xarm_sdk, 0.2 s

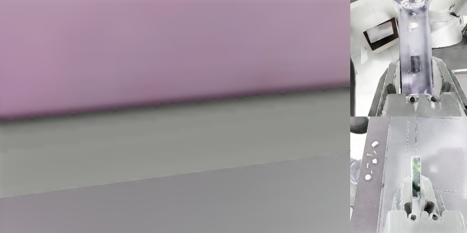R 209 78 66, 4 77 -63, 100 -1 5, 10. L 16 158 -29, 61 -26 -75, -38 -92 0, 38. Camera 636 -47 394, -82 19 -54, 23 97 0
right.set_servo_cartesian([209.0, 78.4, 65.5, 175.7, -50.7, 92.9])
right.set_gripper_position(100)
left.set_servo_cartesian([15.8, 158.3, -29.1, 179.6, -41.1, -22.3])
left.set_gripper_position(381)

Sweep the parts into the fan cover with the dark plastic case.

right.set_servo_cartesian([181.7, 100.4, 57.7, 177.3, -50.6, 92.1])
right.set_gripper_position(0)
left.set_servo_cartesian([15.7, 158.3, -29.1, 179.6, -41.1, -22.2])
left.set_gripper_position(0)
